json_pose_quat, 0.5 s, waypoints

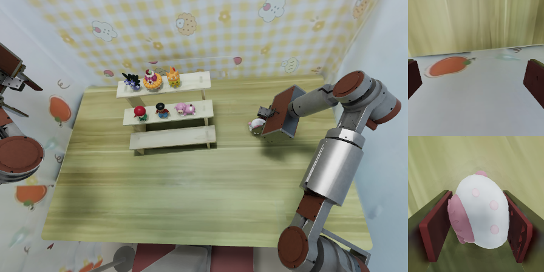R 516 -242 37, 14 44 -89, 95 -31 -1, 36. L 473 435 219, -1 3 -100, -100 0 1, 84. Camera 217 -140 627, 39 12 -91, 10 -99 -10
{"right": {"position": [0.516, -0.242, 0.037], "rotation": [0.144, -0.787, -0.568, -0.192], "gripper": 0.036}, "left": {"position": [0.473, 0.435, 0.219], "rotation": [0.007, -0.705, 0.709, 0.013], "gripper": 0.084}}

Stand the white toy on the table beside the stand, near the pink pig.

{"right": {"position": [0.518, -0.241, 0.036], "rotation": [0.144, -0.786, -0.569, -0.194], "gripper": 0.024}, "left": {"position": [0.473, 0.432, 0.219]}}
